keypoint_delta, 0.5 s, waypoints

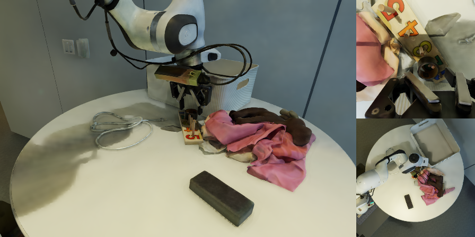R 53 299 678, 9 99 14, -85 0 52, 66. Camera 343, 1 44 90, 100 -3 0

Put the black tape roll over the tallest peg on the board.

R502513501504500498496500503
